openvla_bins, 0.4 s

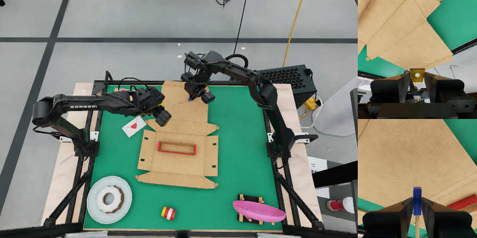R 66 -105 1029, -32 61 72, 63 71 -32, 11. L -82 -56 927, 44 -10 89, -69 -67 27, 24. Camera 1012, -1 -40 -91

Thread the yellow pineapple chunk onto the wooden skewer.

128 128 128 128 128 128 0 136 130 124 124 130 136 59
